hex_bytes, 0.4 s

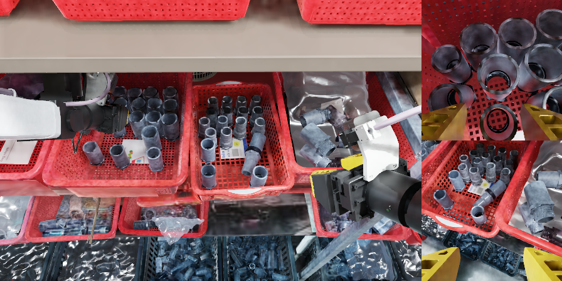R 193 403 232, -34 63 70, 91 2 42, 50. L -239 541 472, 14 70 70, 97 2 -22, 44. Camera 617, 0 81 58, 100 0 0

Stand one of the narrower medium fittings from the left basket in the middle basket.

8008008008008008007757F980781D7FC81C7FE87A
